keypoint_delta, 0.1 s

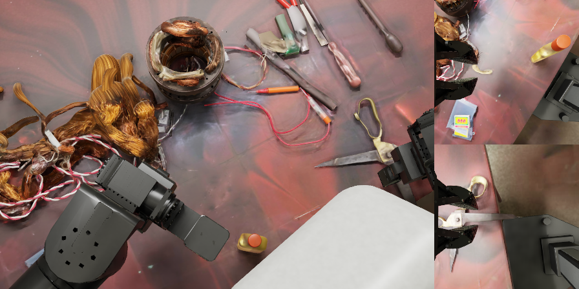R 315 1135 177, 2 100 -3, -94 1 -33, 32. L -101 1054 111, 0 100 0, -56 0 -83, 27. Camera 1154, 0 98 20, 100 0 0

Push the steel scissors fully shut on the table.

R500495500503499501495499499 L500500500498500496503500504
